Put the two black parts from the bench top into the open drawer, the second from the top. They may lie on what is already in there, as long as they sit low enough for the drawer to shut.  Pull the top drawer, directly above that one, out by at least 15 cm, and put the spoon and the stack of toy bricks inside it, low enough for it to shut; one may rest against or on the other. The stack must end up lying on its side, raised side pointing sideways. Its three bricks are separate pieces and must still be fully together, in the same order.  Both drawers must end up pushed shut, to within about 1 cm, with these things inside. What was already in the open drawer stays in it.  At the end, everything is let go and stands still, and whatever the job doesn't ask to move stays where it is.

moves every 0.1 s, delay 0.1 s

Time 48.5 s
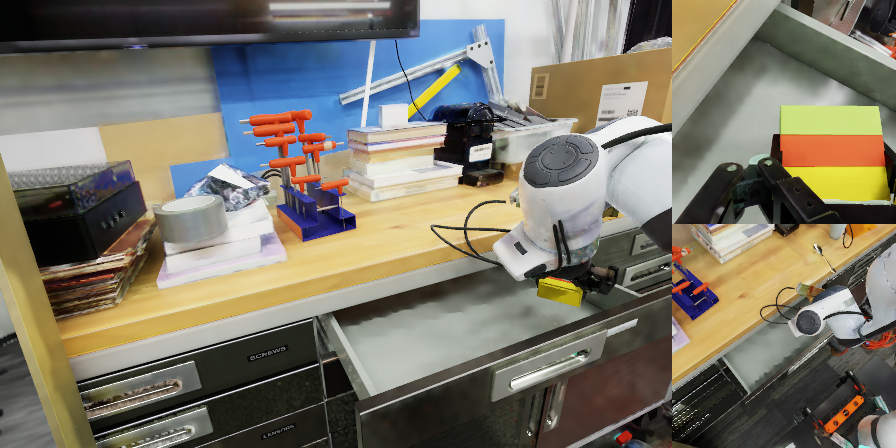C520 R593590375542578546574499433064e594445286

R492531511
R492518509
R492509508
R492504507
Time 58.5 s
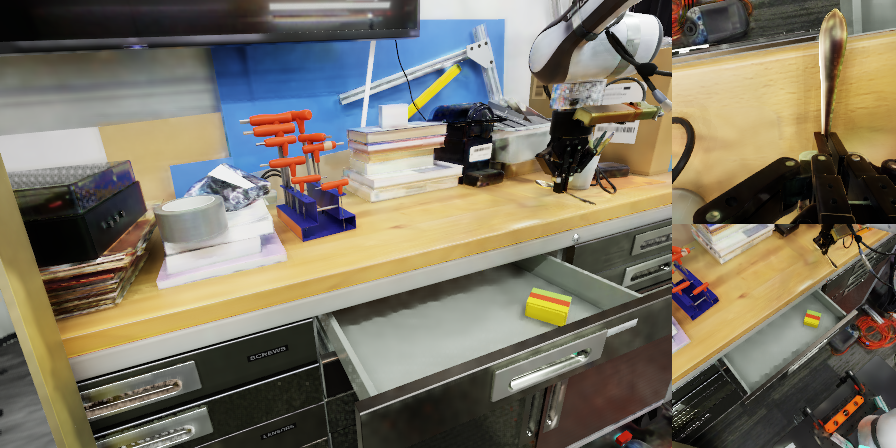C520 R618556422500600501401501487006e604459305

R500488498
R500489499
R500491500
R500495501
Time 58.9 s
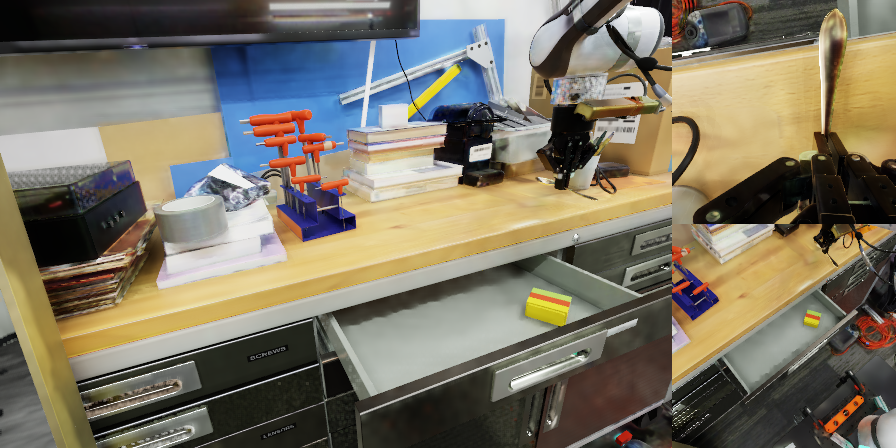C520 R618553421500600500401500487006e604459305

hold
hold
hold
hold
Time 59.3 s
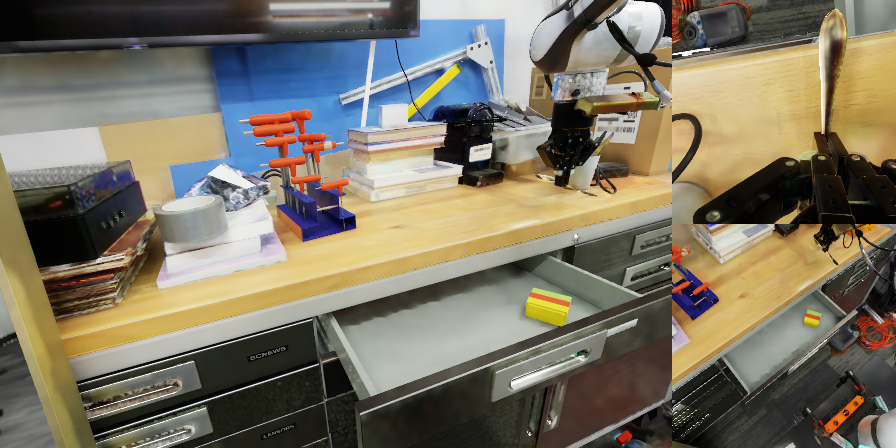C520 R618552422500600500401500487006e604459305

hold
hold
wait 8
R487499486500504500494
R474499470500508500494
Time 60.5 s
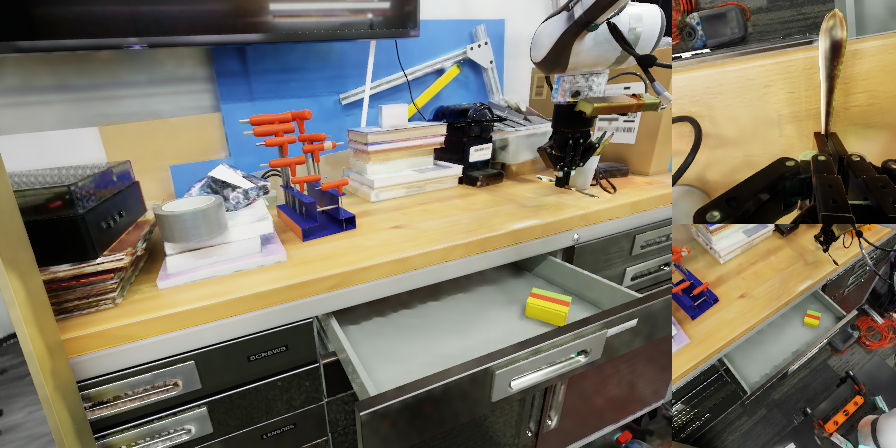C520 R618552421499600499401499487006e603458304

R457499450500514499494
R445497433501519498494
R438494421501521498494
R437493414502522498494
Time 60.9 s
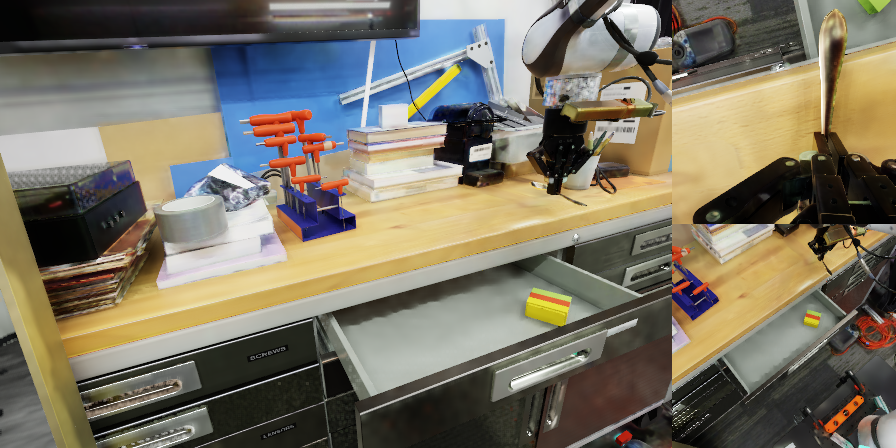C520 R607554412498600498400498499006e600453298

R440494410502523498494
R443496410502524498494
R444502411502525498494
R444506413503525498494
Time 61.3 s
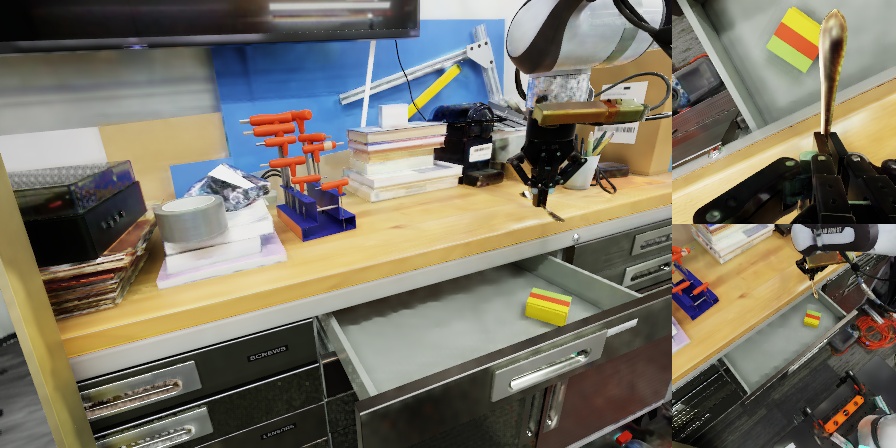C520 R590553394498600497401499516006e593443283

R445518419503526498494
R446528423503527498494
R453547438502527498494
R460562451502526498494
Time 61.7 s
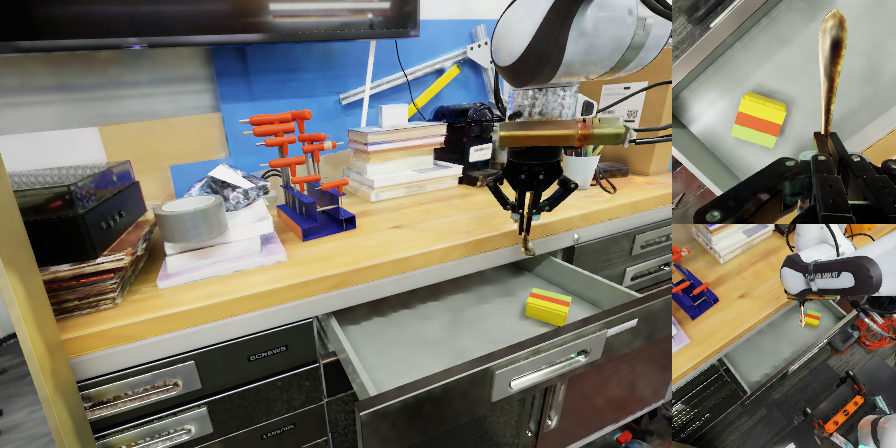C520 R569558370499600498409500542006e588438268

R468576466502524499494
R474584477502523499494
R483583487501516499494
R490579494501510499494
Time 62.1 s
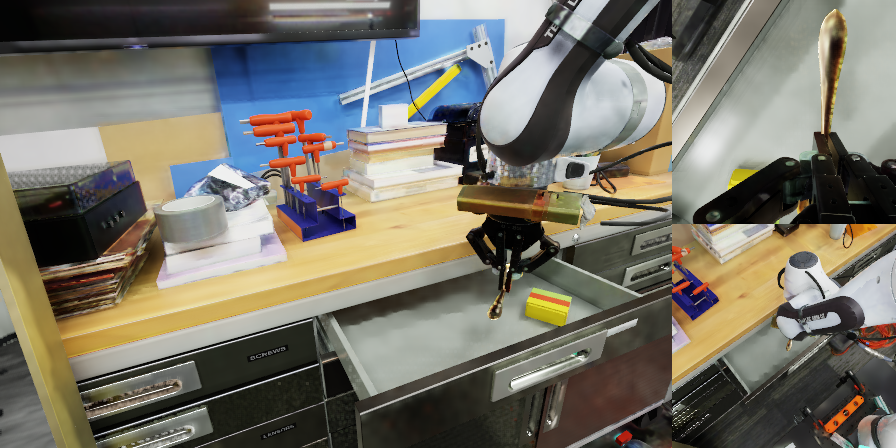C520 R558578360499600499421500562006e586440273

R494563498501505499494
R497549500501503499494
R497528501
R496513502
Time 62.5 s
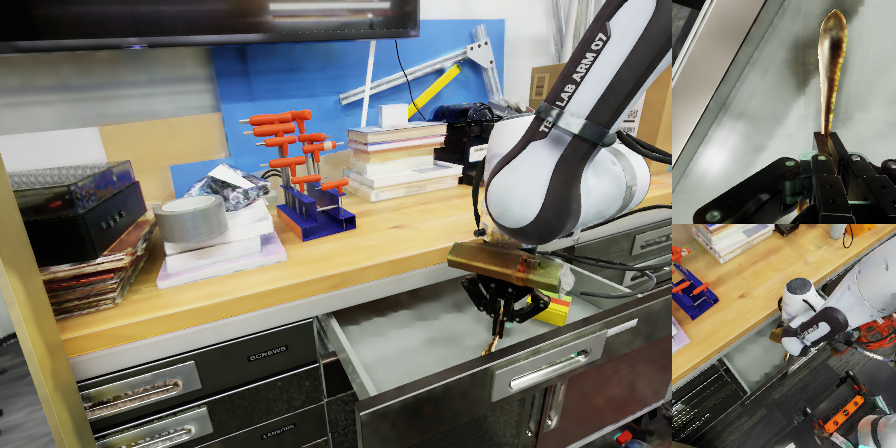C520 R557598358499600499424500566006e586446288

R496503503
R497499502
R497499501
R498500499
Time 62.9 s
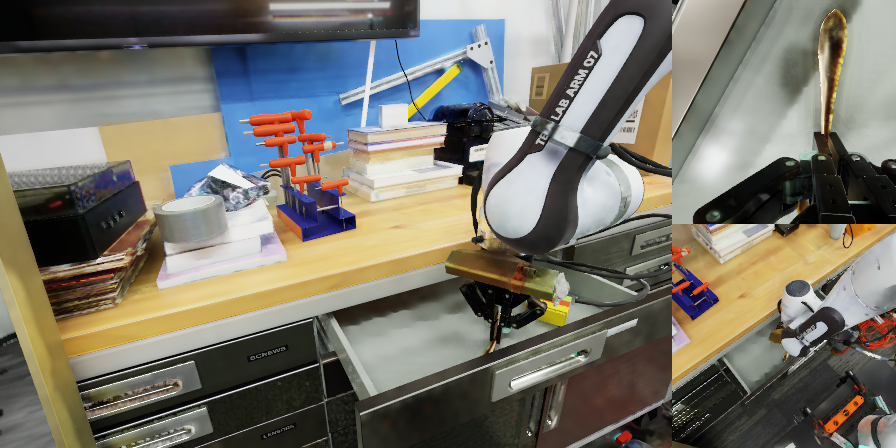C520 R557600359499600499425500566006e586447290

R498500499
hold
hold
R501500498
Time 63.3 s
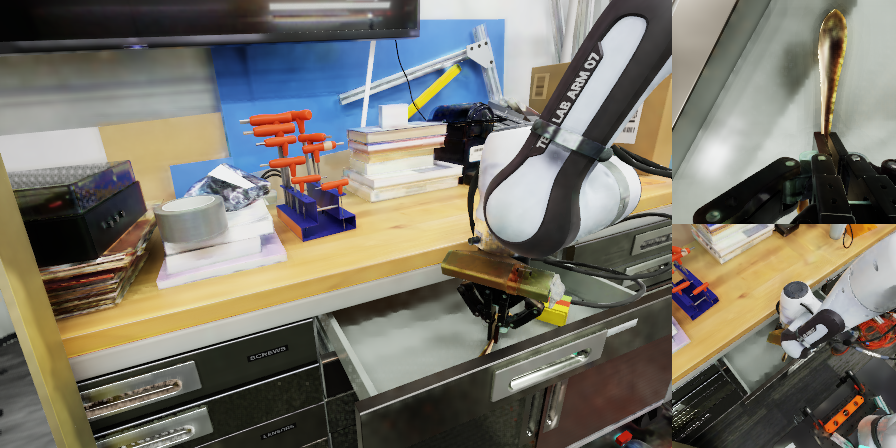C520 R556599360500600500425500566006e585447290

R502500498
R501500498
R501500498
hold
hold
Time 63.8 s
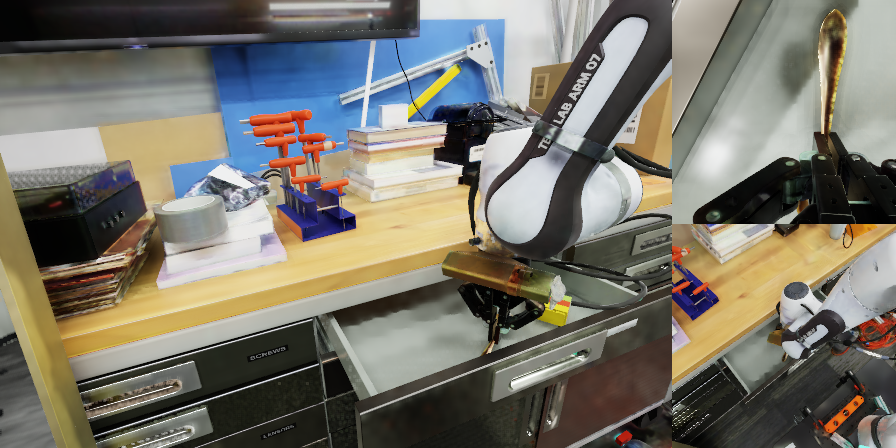C520 R556600359500600500425500567006e585447290

hold
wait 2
R500499500500500500521
R500499500500500500521
R500499500500500500520
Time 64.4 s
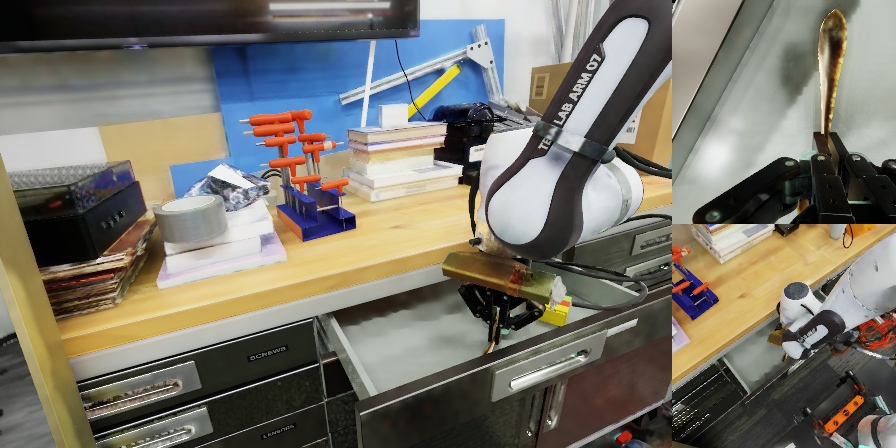C520 R556600359500600500425500567012e585447290

R500499500500500500510
hold
hold
hold
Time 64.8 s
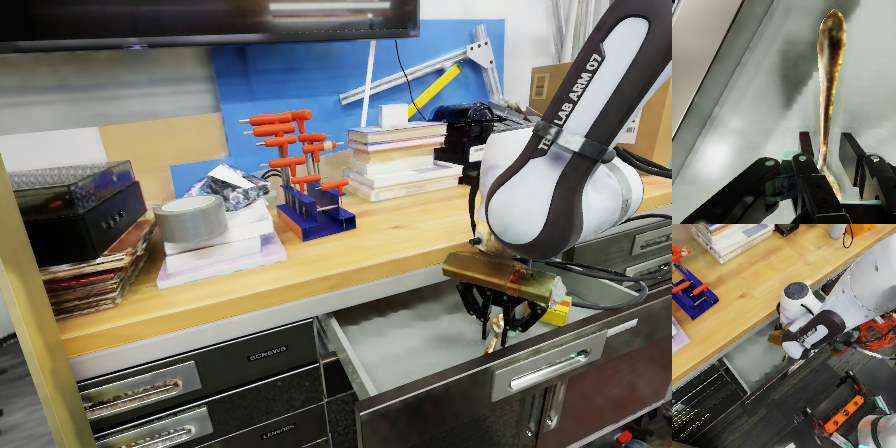C520 R556600359500600500425500567027e585447290

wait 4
R501483498
R501466497
R502441495
R503423492
R510422477494493500500
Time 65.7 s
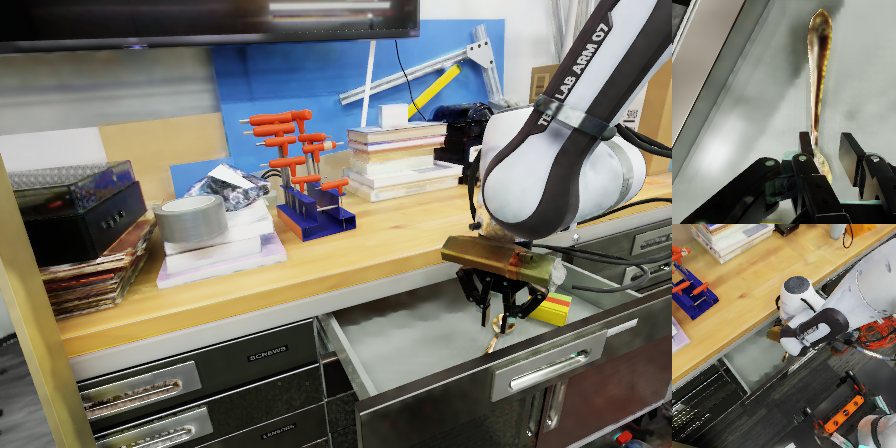C520 R556591360500600501426499568027e586444283

R517428463490486500500
R525453444484477500500
R530474432480470500500
R533490426477466501500
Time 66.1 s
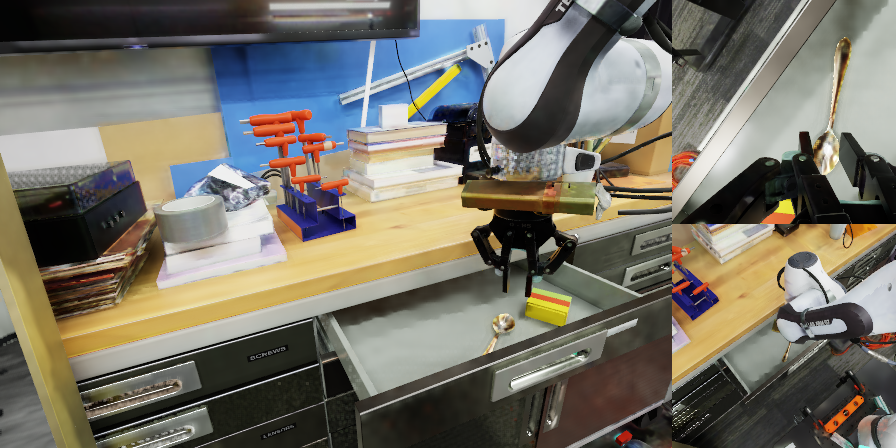C520 R561571351503600491418507556027e586437263

R533498425476464502500
R527511438482462505500
R520523451489460507500
R510534472498463510500
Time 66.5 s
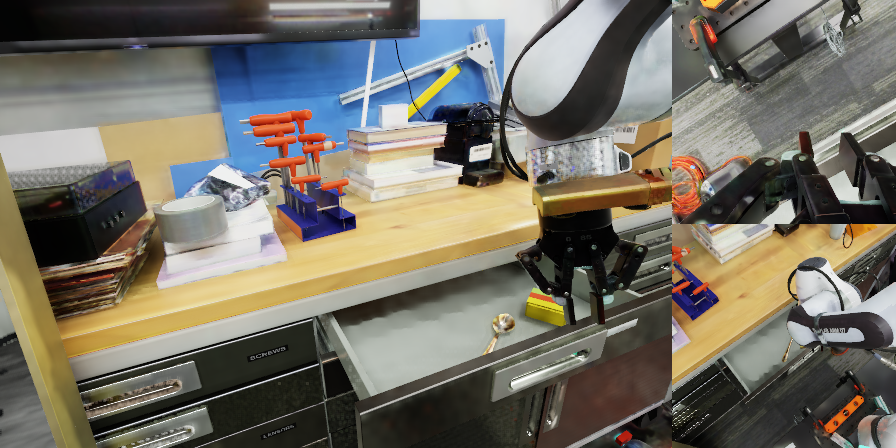C520 R570572330509596472404515522027e587436255

R503542489505466511500
R496535511507474510500
R490528525505481508500
R486517536504487505500
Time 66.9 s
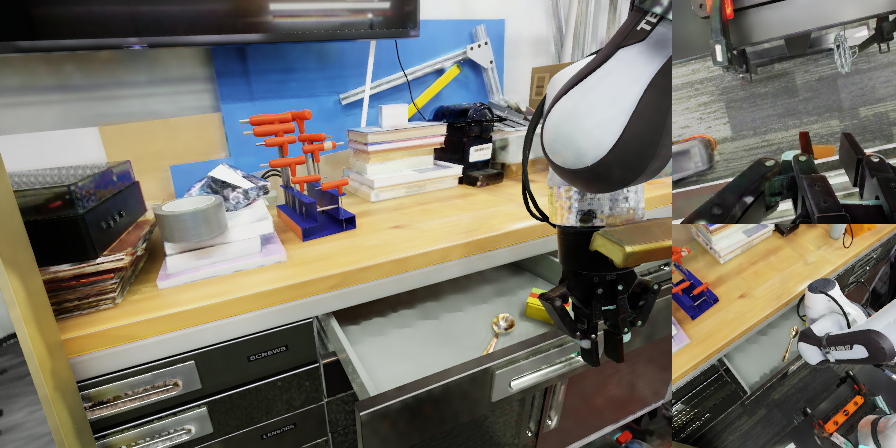C520 R572582326508597478401507492027e587436256

R484512542503492504500
R482509547507493505500
R480508550511493506500
R476508561519492507500
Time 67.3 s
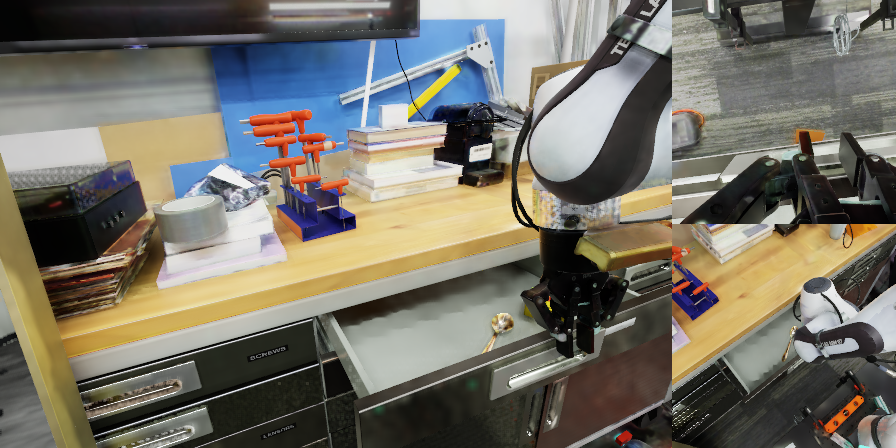C520 R569584333507598483401504486027e587437262

R471507570524491509500
R467507574526491510500
R465507573527490510500
R464507571526490509500
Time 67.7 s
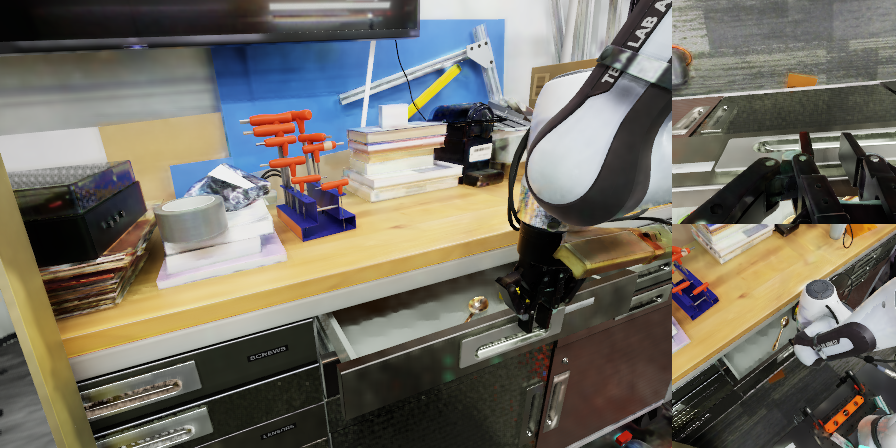C520 R563585350500600508402501479027e587438268

R464507569526491509500
R467508563521494508500
R469508559517495507500
R474507551510497504500
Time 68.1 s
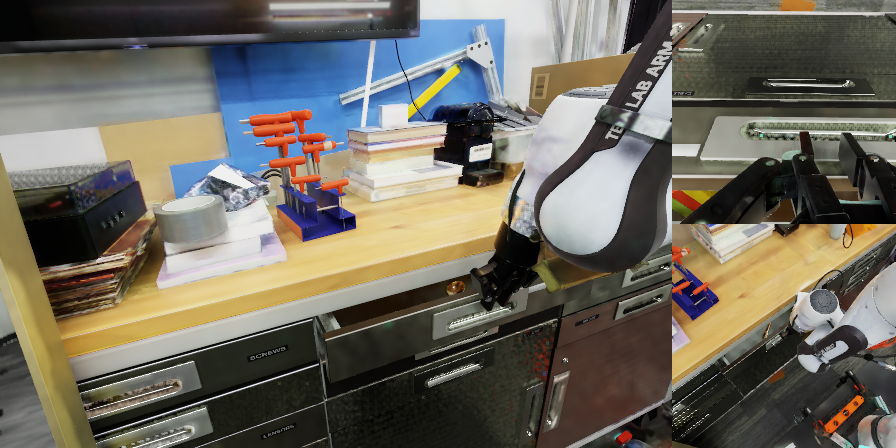C520 R556585366490594532404500471027e585442279

R479506546506499502500
R485505535503499501500
R489504527
R492504519
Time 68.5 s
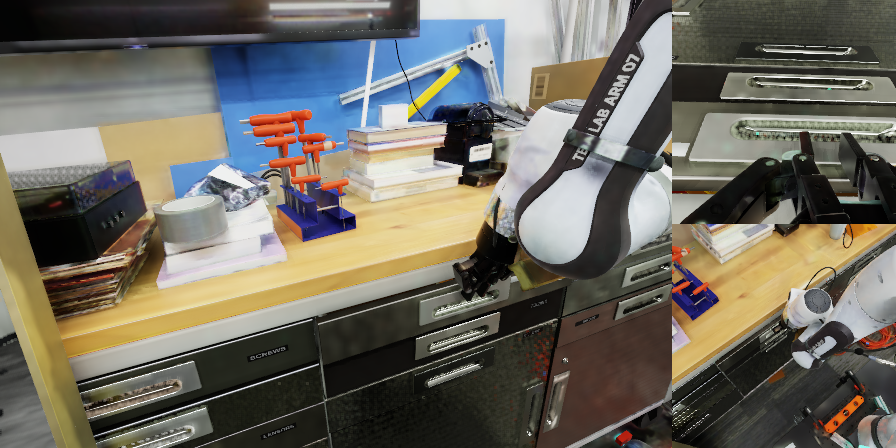C520 R551586375488592537405500469027e583445285

R494504515
R494504513
R494504513
R495504512
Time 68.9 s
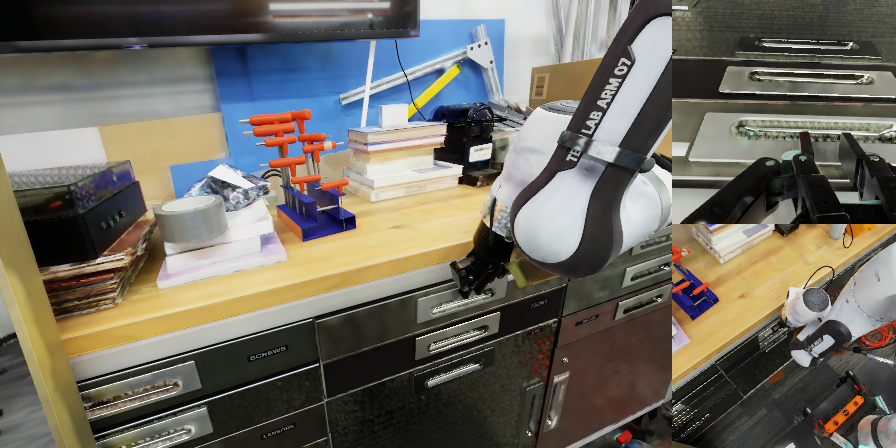C520 R551586376488592537405500469027e583445286

R496504510
R497503507
R497500507
R498497507
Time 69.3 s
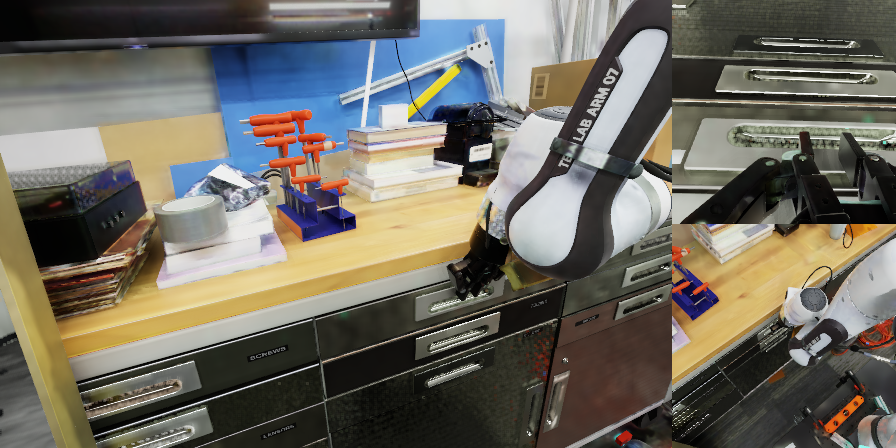C520 R550588377488592537405500469027e582446288

R498496507
R498495507
R498495507
R498495507
R498495507
R498495507
R498495507
R501492497
R505490487
R508484477501500500513
R511479467499500500513
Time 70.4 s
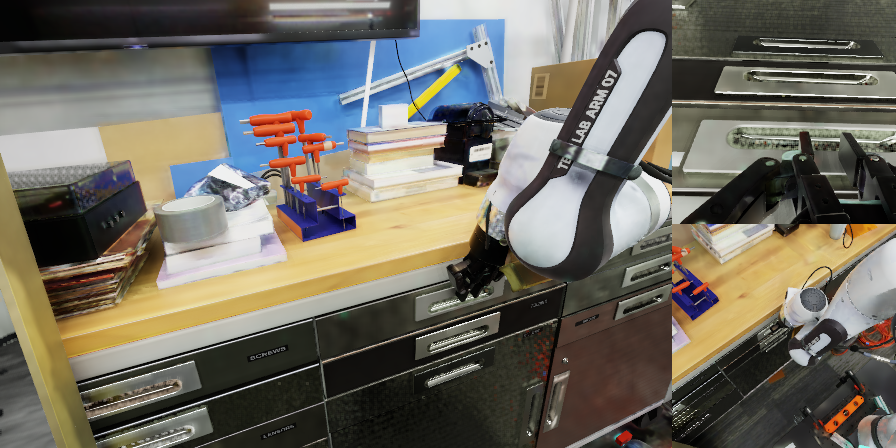C520 R550588377488592537405500469028e582446288

R516471456496500498537
R522468445492501497527
R528468439489501494540
R529469436488499493540e504474414
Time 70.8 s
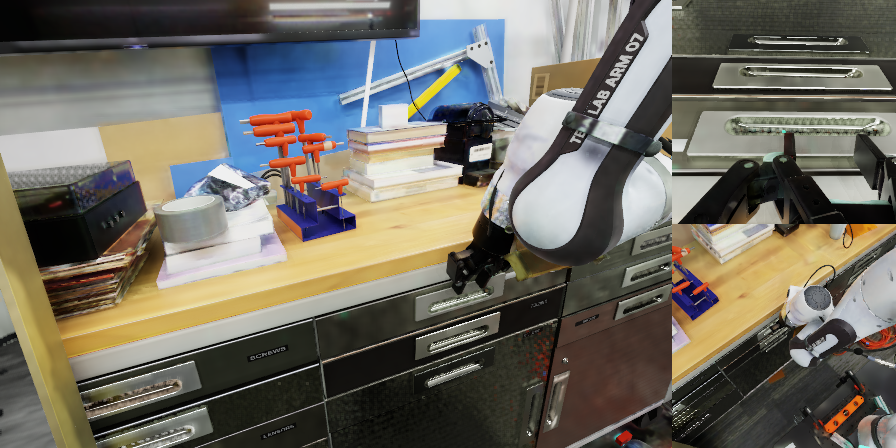C520 R550582374486592536405498470053e585443281

R524477443490498494530
R522487454493498496521
R522498463495498496512
R520505468496499497500
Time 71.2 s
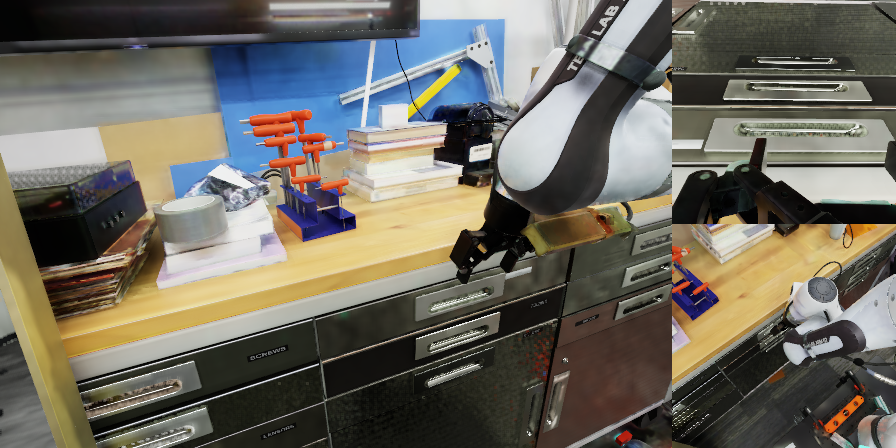C520 R552573366489594531405499470087e585438267

R518507471496499497500
R516506473496499497500
R514504476497499498500
R510501483
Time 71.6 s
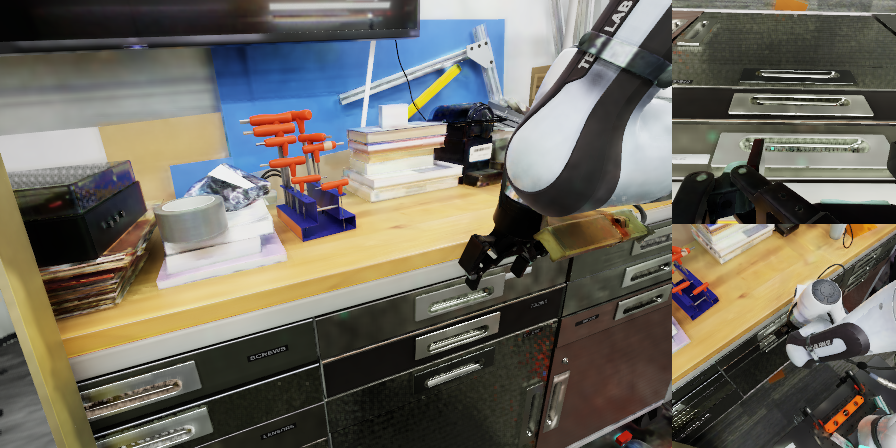C520 R555575362490595529405499469089e586437265

R505499489
R501499495
hold
R498500502
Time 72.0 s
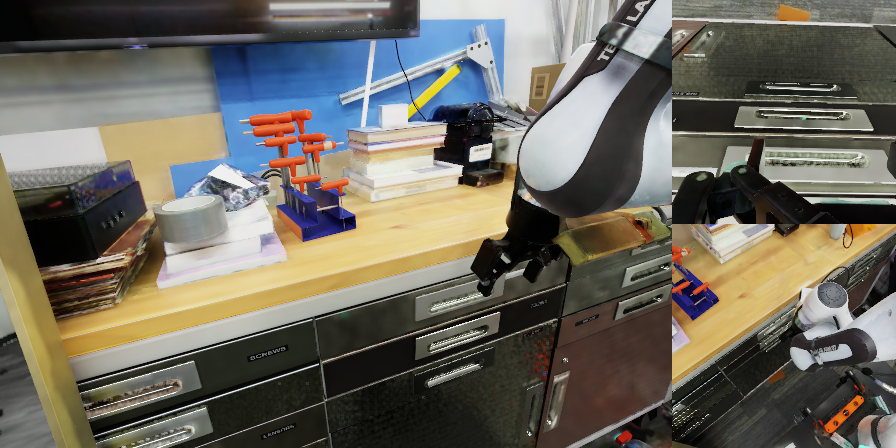C520 R557575358491596528405500469089e586437261

R498501502
R498501502
R498501502
R498501502
R498501502
R498501502
R498501503
R499501503
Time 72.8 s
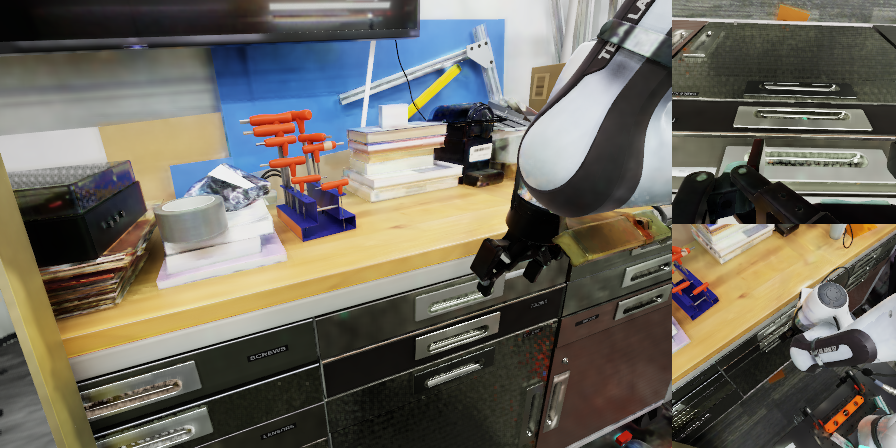C520 R557574358491596528405500469089e586437261

R499502503
R500502502
R500502501
hold
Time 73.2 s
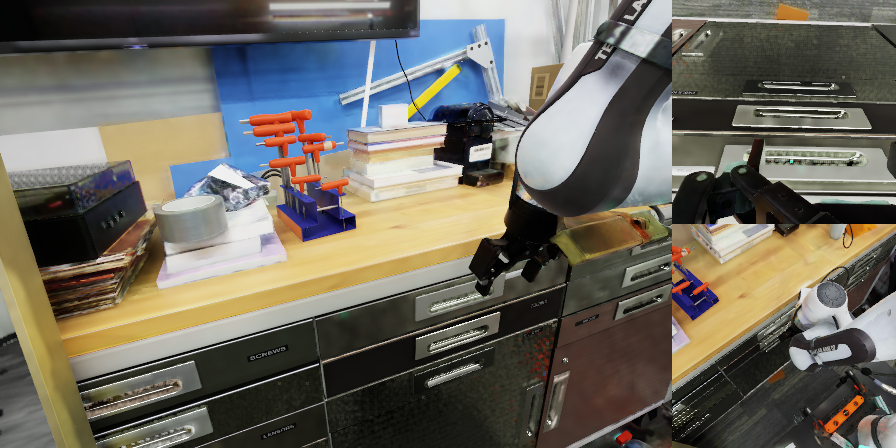C520 R556575358491596528405500469089e586437261

hold
hold
hold
hold
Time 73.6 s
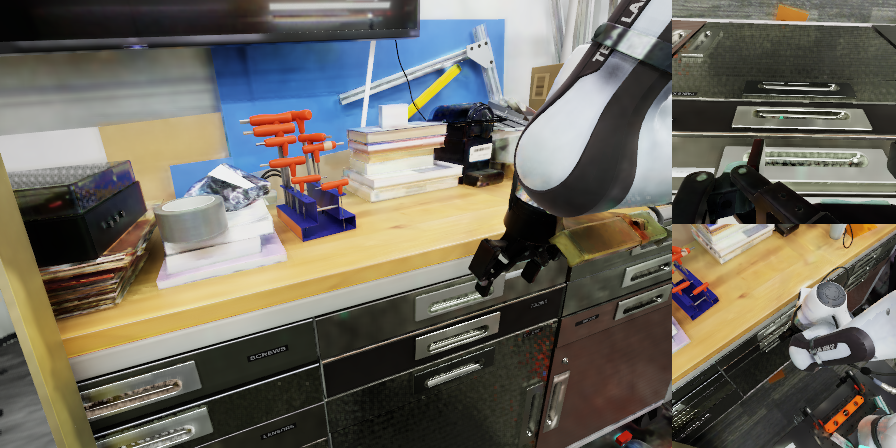C520 R556575359490596527405499469089e586437262

hold
hold
hold
hold
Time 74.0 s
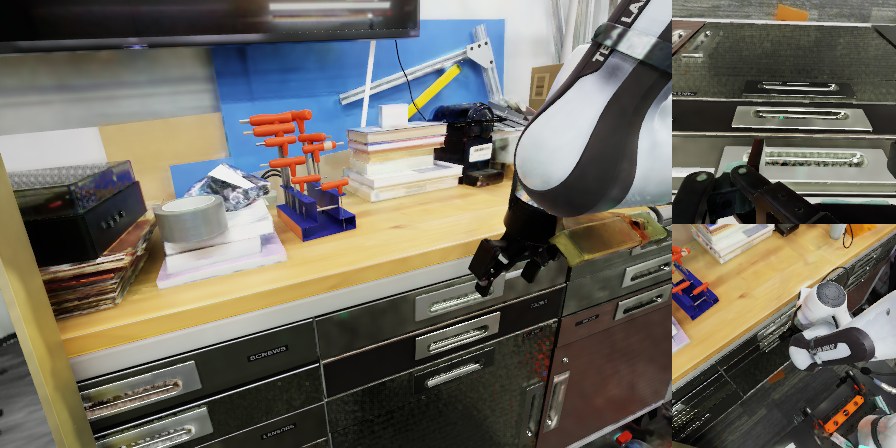C520 R556575359490596527405499469089e586437262

hold
hold
hold
hold
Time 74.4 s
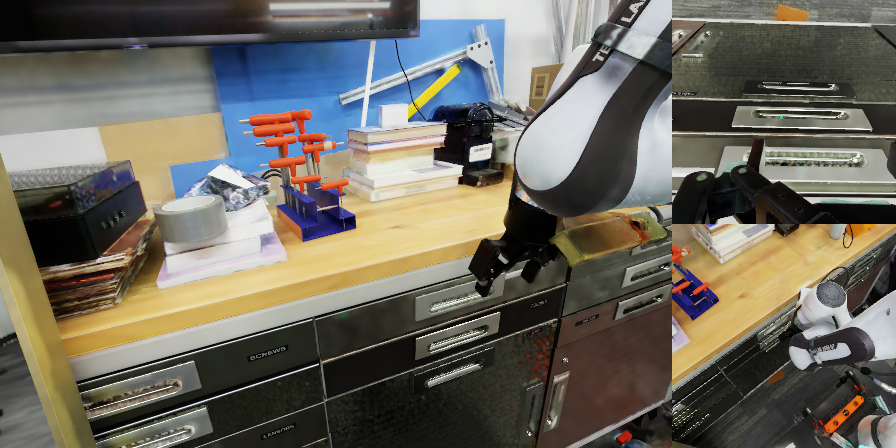C520 R556575359490596527405499469089e586437262

hold
hold
hold
hold
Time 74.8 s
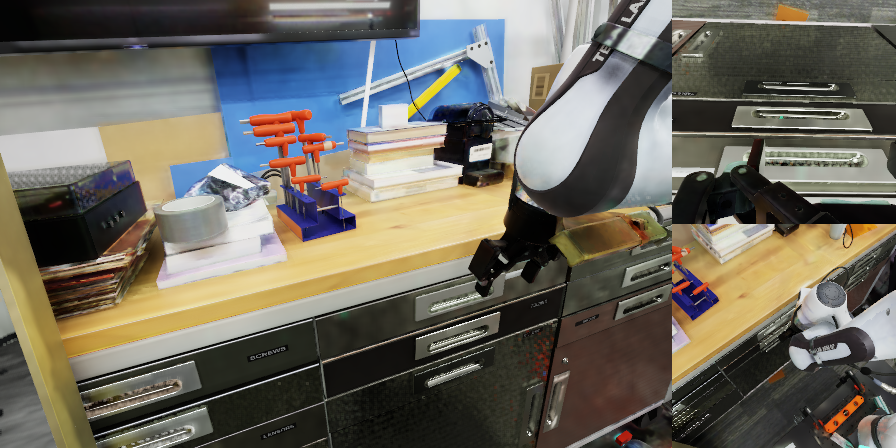C520 R556575359490596527405499469089e586437262

done
